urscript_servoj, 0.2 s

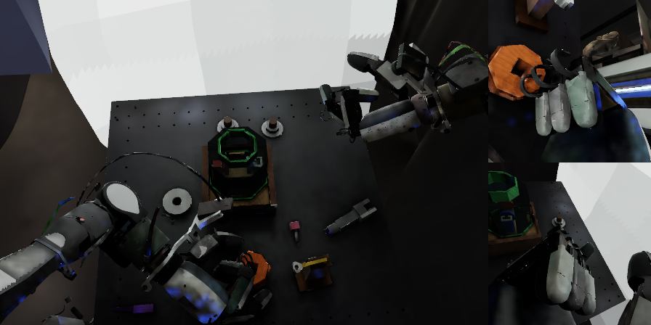R joints -23 -82 125 74 -79 70, 614 -172 154, 89 22 -41, 43 -71 55, 46, tips 39 106 68, 42 35 74, 23 74 2, 36 73 -13, 47 71 -29. L joints 38 -83 95 106 -91 92, 349 12 17, 24 -60 -77, -93 -37 0, 74, tips 32 -123 79, 29 -22 83, 25 -73 17, 41 -70 5, 56 -67 -8. Camera 160 47 690, 50 -6 -86, -13 -99 0
servoj([-0.3943, -1.4243, 2.1865, 1.2930, -1.3820, 1.2149]) # right
rq_move(134) # right
set_thumb([0.039, 0.106, 0.068]) # right
set_index([0.042, 0.035, 0.074]) # right
set_middle([0.023, 0.074, 0.002]) # right
set_ring([0.036, 0.073, -0.013]) # right
set_little([0.047, 0.071, -0.029]) # right
servoj([0.6617, -1.4456, 1.6658, 1.8548, -1.5832, 1.6066]) # left
rq_move(55) # left
set_thumb([0.032, -0.123, 0.079]) # left
set_index([0.029, -0.022, 0.083]) # left
set_middle([0.025, -0.073, 0.017]) # left
set_ring([0.041, -0.070, 0.005]) # left
set_little([0.056, -0.067, -0.008]) # left

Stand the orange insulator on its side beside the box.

rq_move(122) # right
set_thumb([0.039, 0.105, 0.068]) # right
set_index([0.042, 0.036, 0.074]) # right
servoj([0.6768, -1.4568, 1.6874, 1.8407, -1.5971, 1.6239]) # left
rq_move(92) # left
set_thumb([0.033, -0.119, 0.079]) # left
set_index([0.030, -0.025, 0.083]) # left
